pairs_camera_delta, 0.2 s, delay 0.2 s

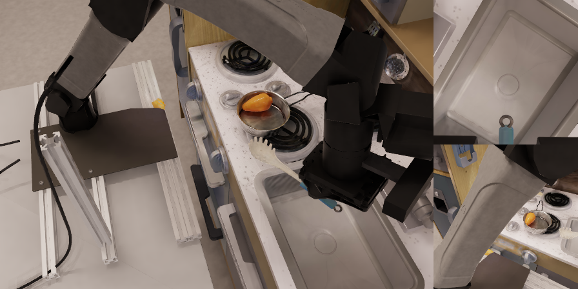R 151 68 625, 17 67 72, -66 62 -43, 11. Camera 675, 0 -59 -81

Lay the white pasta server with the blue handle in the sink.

position x=+30 y=+63 z=-3 rotation rx=-1.5 ry=+7.3 rz=+10.0 grip=-11
